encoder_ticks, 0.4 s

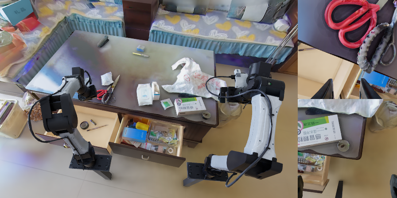R joints -12 76 98 -85 -5 -12, 269 -351 629, 47 0 -88, 3 -100 2, 98. L joints 15 97 69 -46 11 -7, 359 373 410, 31 -11 -94, 32 -92 21, 30. Camera -177 10 1217, 57 2 -82, 7 -100 3
1911,2915,3168,1083,1988,1908,98,2213,3155,2838,1521,2170,1965,30

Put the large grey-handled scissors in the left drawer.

1911,2915,3168,1083,1988,1908,98,2040,3494,3304,1248,2050,2040,35
